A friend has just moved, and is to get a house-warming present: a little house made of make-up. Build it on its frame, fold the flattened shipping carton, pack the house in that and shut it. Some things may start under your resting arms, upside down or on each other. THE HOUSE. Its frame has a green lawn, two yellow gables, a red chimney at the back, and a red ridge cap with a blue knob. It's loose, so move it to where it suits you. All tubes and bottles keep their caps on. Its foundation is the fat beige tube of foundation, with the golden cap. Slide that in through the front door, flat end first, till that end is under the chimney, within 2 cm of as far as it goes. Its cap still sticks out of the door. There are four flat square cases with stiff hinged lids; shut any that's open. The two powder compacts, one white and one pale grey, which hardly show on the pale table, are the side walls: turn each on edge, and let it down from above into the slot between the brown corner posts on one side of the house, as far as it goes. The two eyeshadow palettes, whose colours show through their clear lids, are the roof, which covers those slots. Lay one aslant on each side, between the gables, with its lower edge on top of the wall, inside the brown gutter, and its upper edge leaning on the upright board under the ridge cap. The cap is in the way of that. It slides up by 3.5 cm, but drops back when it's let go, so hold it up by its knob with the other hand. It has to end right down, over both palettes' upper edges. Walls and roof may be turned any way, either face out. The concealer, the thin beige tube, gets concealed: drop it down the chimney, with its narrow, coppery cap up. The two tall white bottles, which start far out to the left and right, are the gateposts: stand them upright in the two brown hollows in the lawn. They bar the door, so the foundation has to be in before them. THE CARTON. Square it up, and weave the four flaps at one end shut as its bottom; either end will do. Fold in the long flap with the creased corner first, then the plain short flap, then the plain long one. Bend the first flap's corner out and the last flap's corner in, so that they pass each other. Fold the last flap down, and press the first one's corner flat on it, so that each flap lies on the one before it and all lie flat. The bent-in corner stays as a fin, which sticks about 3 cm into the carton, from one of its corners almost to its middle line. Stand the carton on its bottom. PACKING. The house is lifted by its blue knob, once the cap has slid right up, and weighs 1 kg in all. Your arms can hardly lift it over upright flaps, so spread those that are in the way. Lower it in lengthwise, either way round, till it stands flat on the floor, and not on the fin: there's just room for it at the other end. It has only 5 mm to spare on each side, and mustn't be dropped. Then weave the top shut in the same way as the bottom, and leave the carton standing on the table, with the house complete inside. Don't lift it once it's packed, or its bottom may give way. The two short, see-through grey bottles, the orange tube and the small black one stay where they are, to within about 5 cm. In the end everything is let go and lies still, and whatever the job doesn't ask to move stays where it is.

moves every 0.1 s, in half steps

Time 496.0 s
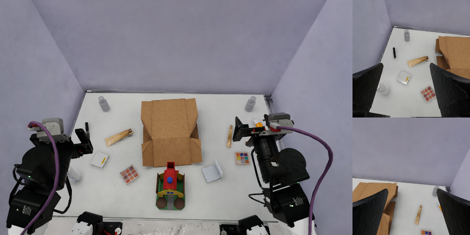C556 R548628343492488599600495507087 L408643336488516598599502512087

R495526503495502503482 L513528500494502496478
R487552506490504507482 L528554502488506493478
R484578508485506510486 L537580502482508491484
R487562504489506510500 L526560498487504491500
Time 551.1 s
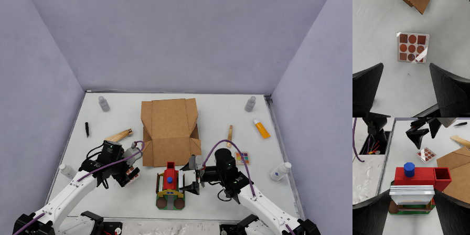C556 R492702315403522501501500600072 L433726333531587539564512424086

R499506512501506497490
R498506510501506497490
R498506510501506497490
R498506510501506497490
R498506510501506497490
R498506510501506497490
R500506509501506497490
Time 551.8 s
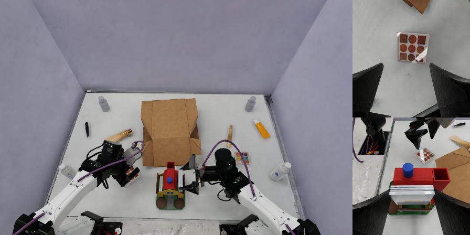C556 R492702316403522502502500600072 L433726333531587539564512424086

R499506507
R498506505
R498506505
R500506504
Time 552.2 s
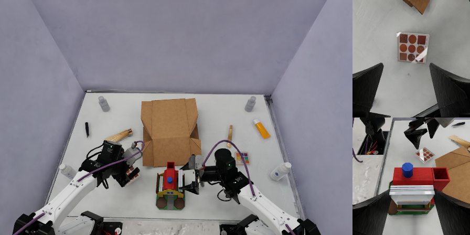C556 R492702316403523502502500600072 L433726333531587539564512424086

R501504506
R500504504
R499504507
R499504507
R499504507
R498504505
R500504504
R500504504
R500504504
R500502504
R500508504
R500514504
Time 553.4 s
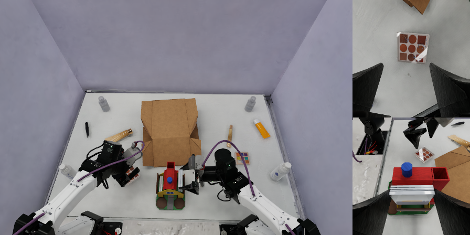C556 R492702316403523503503500600072 L433726333531587539564512424086

R500516504
R500520504
R500518504
R500520504
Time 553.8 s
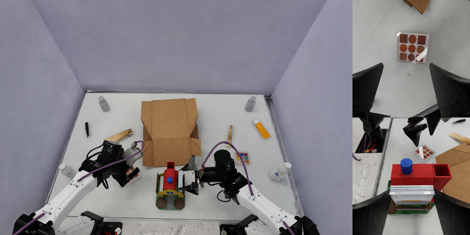C556 R492705316403523503503500600072 L433726333531587539564512424086

R498520505
R499522503
R499520503
R497518504
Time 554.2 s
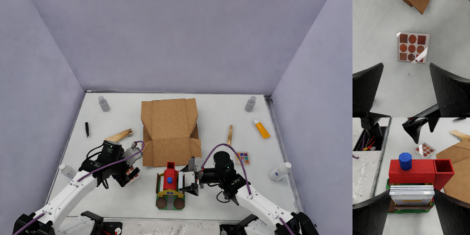C556 R492708316403523503503500600072 L433726333531587539564512424086

R497518504
R497520504
R497518504
R497518504
